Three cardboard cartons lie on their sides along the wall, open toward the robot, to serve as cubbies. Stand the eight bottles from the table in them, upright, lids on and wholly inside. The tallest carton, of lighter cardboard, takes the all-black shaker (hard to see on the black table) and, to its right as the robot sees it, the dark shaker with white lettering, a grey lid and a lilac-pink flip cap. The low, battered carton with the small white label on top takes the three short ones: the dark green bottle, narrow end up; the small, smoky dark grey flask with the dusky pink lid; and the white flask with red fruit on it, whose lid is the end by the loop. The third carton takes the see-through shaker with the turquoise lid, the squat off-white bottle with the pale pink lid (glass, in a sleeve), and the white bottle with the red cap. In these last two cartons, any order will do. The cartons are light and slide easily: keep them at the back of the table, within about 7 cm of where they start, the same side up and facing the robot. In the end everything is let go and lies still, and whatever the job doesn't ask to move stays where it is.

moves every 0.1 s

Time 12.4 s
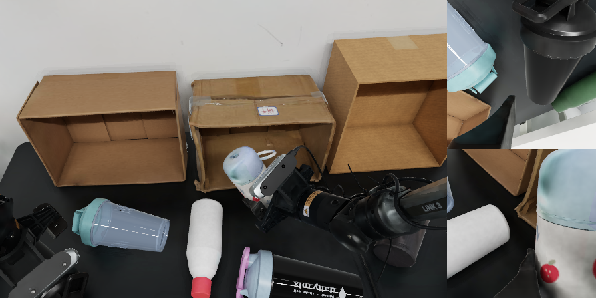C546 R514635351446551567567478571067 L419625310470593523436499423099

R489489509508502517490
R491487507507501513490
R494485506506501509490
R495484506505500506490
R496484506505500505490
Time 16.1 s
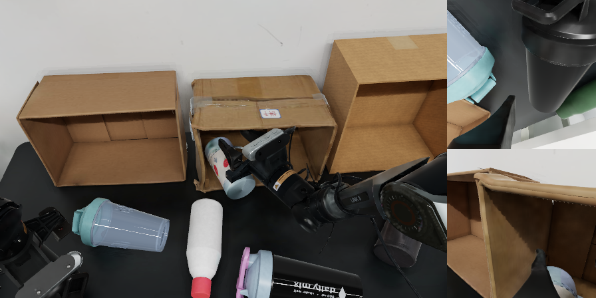C546 R502625377437496578578499563058 L418630312470593523435498424099

R512526490486502494540
R516525484480504493533
R518520481477505494513
R516518479475506494500
R513518477474507494500
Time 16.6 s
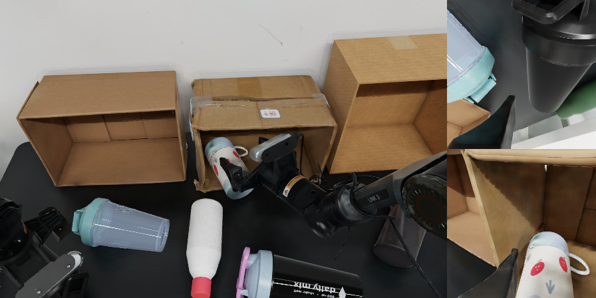C546 R508631371442520579581507558097 L418630312470593523435498424099

R509520474473506493500
R508521472472506493500
R508521473473506493500
R508520476476505494500
R507519478480505495500
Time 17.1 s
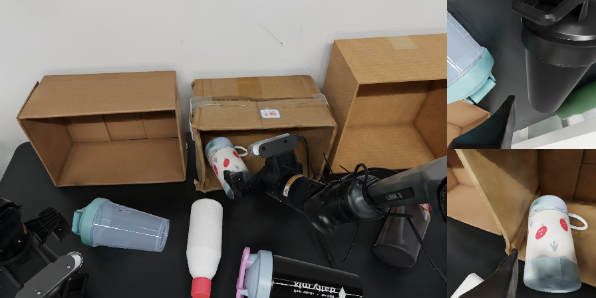C546 R510635363450548572586518548097 L418630312470593523435498424099

R505515484486503497500
R504513485488503497500
R504511485489502497500
R503510484489502497500
R504510484489502497500
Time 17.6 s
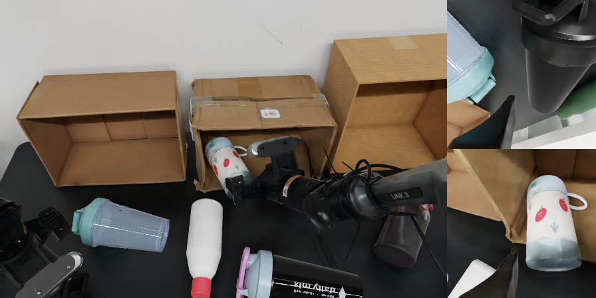C546 R511638360454557568588521543097 L418630312470593523435498424099

R504511484488502497500
R504510485489502497500
R503509488492502497500
R501506491495501498500
R501504494497500498500
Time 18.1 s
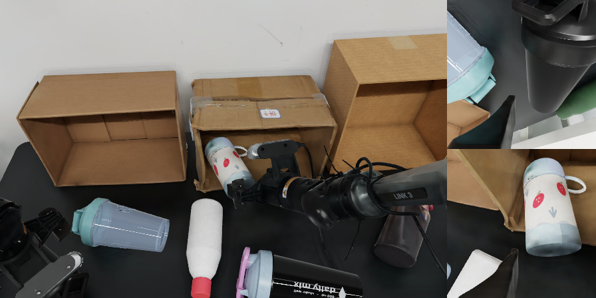C546 R512640357457565563590523537097 L418630312470593523435498424099

R501503495
R500503495
R500502495
R500502496
R500502497
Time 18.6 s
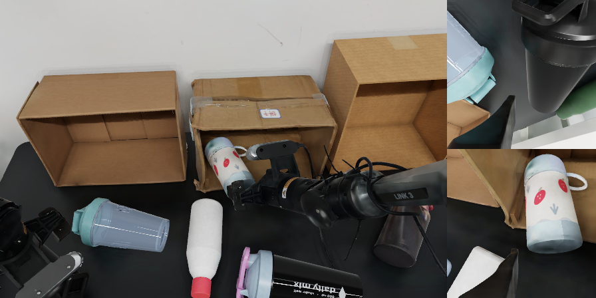C546 R512640356457566562590522538097 L418630312470593523435498424099

R501502498
R501502498
R501501499
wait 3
R496503506501500501491
R491504514503500503491
R485507523505500504495
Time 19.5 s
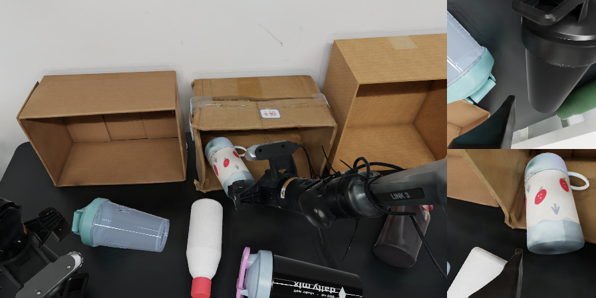C546 R511641357457565562590522538089 L418630312470593523435498424099

R483509527505500504500
R484509526505499504500
R489506519504499503500
R491505516503500502500
R492505514
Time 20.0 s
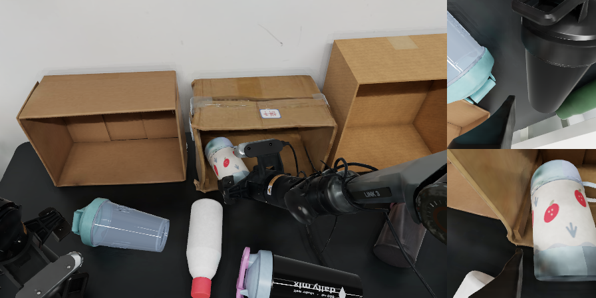C546 R505645364455562564589524540089 L418630312470593523435498424099

R493505514
R495506513
R496507511
R496507510
R496507510501500501500
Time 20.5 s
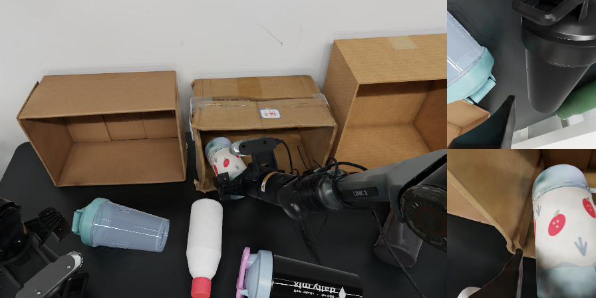C546 R503646367454561565588524540089 L418630312470593523435498424099

R497507510
R498505508
R499503506
R499501505
R499500505
R499501505
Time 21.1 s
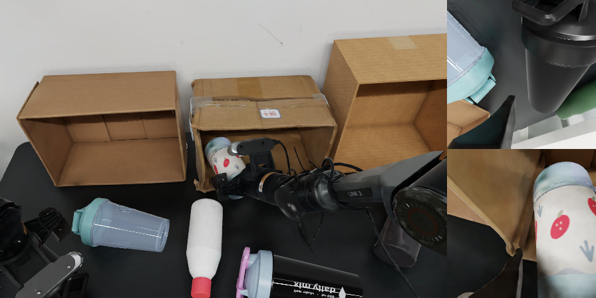C546 R502648368454560565588524541089 L418630312470593523435498424099

R500501505
R500501503
R501500502
R501499502
R501499502
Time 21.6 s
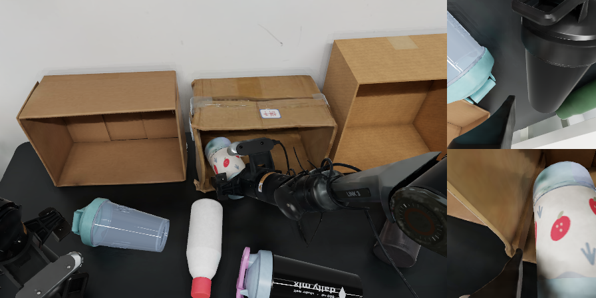C546 R502648369454560565588524541089 L418630312470593523435498424099

hold
hold
hold
hold
R500500500500500500462
R500500500500500500462
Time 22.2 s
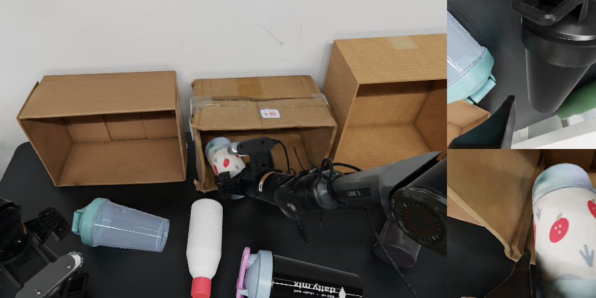C546 R502648369454560565588524541070 L418630312470593523435498424099

R500500500500500500476
R500500500500500500487
R500500500500500500487
R500500500500500500487
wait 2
R501492500
R502484499
R502485499
R501486499
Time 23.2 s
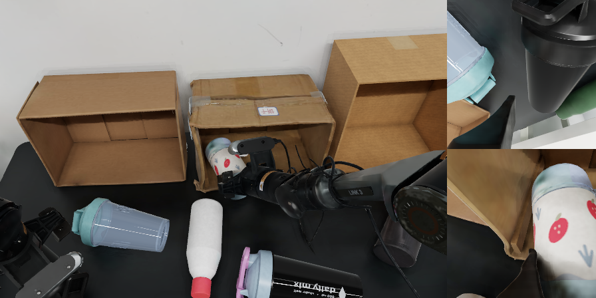C546 R503648369454561564588524540065 L418630312470593523435498424099

R500487501
R500488501
R499487502
R499487502
R499488502
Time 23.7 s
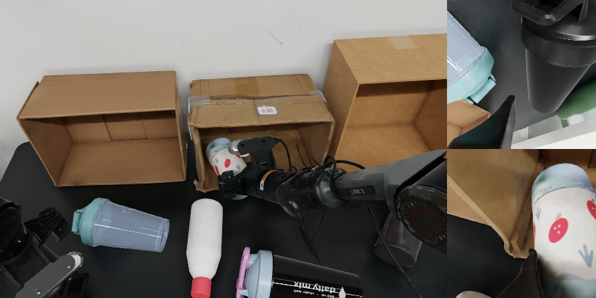C546 R503647368454562564588524540065 L418630312470593523435498424099

R499490503
R499493502
R499496501
R499498501
R499499501
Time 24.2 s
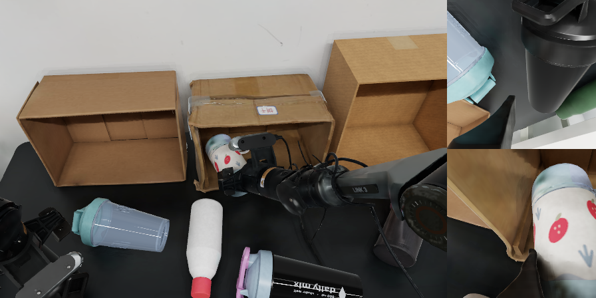C546 R503645369454561565588524540065 L418630312470593523435498424099

hold
hold
hold
hold
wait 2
R503495491500502501490
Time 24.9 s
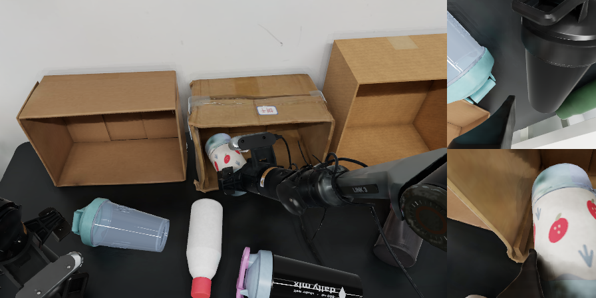C546 R503645369454560565588524540065 L418630312470593523435498424099

R507491482500503502490
R508491469500504502490
R505493461501503502490
R501496462
R502497462
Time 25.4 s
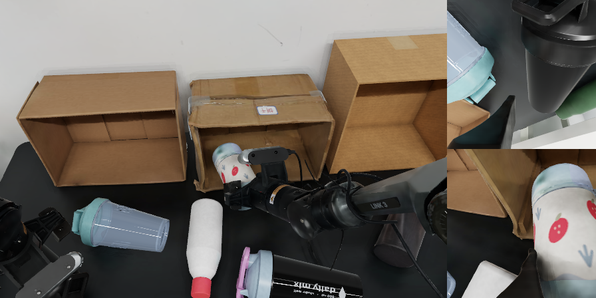C546 R507642357456559567590526536065 L418630312470593523435498424099

R504497461502499499490
R511493471503496499490
R517490481504493498490
R522488493505488497490
R527487501505486496490
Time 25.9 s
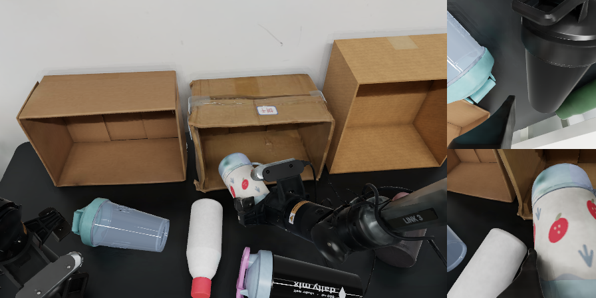C546 R513638348451557566587522545065 L418630312470593523435498424099

R525491501505482495490
R521495497504480493490
R517500492503478493490
R515503489503477492490
R516504488503476493490
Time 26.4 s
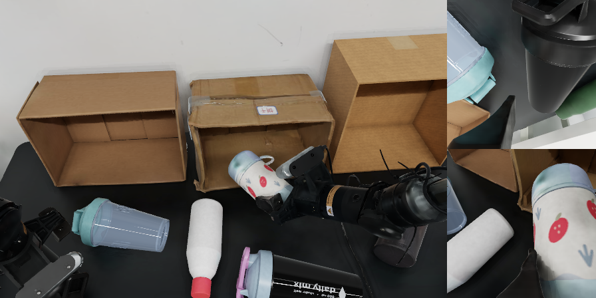C546 R521636348440557556574514566065 L418630312470593523435498424099

R517504487503475493490
R517504488503475493490
R517504489503476493490
R515508491503477493490
R515512492503477492490
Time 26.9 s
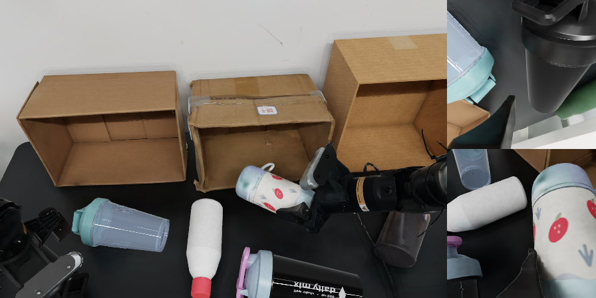C546 R528637343428561534545503589065 L418630312470593523435498424099

R512521493502482493490
R509526495501487495490
R506523497500493497490
R503520499500496498490
R502518501
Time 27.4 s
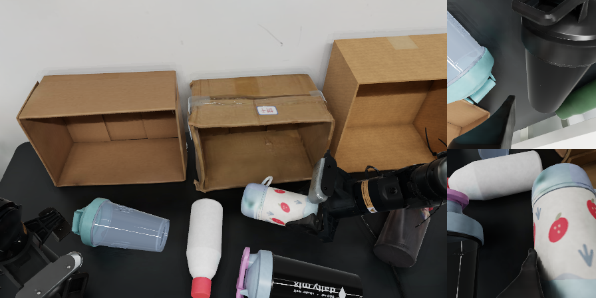C546 R531642341426564523530500595065 L418630312470593523435498424099

R501517502
R501517502
R501515503500501499490
R501514503
R501514503
